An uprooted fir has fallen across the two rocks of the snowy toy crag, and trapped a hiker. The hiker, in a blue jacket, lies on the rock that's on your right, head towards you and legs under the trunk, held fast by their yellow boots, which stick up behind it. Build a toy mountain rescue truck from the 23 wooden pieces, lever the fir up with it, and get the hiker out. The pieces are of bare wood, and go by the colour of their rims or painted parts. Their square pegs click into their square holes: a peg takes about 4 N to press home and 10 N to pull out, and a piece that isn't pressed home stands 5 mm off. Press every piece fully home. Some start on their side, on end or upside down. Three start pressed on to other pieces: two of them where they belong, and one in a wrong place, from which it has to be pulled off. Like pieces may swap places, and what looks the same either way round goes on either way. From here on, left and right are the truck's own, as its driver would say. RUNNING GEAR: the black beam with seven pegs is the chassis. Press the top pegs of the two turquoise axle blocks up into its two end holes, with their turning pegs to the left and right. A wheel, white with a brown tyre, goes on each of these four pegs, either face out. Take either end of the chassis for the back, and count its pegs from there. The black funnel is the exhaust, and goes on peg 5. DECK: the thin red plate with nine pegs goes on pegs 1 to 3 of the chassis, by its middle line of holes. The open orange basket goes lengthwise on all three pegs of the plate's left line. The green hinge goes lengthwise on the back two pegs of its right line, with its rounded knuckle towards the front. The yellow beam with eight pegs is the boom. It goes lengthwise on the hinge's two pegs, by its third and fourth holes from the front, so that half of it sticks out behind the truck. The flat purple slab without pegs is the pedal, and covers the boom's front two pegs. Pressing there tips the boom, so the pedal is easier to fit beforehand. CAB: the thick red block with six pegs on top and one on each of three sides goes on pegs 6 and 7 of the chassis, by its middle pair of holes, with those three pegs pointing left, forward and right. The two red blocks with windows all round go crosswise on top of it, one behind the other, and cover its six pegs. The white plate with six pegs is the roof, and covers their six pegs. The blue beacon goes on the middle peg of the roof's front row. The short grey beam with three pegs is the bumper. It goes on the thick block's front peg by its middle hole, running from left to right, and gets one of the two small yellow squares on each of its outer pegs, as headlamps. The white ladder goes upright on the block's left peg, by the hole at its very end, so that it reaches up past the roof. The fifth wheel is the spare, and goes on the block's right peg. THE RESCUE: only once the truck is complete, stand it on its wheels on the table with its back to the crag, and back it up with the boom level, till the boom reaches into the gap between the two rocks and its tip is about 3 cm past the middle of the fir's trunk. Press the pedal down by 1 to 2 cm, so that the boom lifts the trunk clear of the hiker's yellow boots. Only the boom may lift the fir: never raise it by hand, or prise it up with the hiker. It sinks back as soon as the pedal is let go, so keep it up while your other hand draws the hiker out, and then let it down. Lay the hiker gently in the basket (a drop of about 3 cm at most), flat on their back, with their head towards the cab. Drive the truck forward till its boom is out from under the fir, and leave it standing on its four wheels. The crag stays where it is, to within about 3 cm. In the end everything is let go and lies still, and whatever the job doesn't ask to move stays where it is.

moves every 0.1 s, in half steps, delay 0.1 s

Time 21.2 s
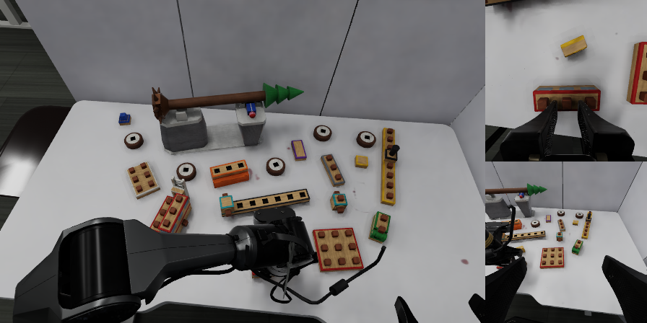C555 R566616266497543590600502502100 L515665293499599512600500505027

L497502506
L497500506
L499498506500498500473
L499498506500498500473
L498498504500498500488
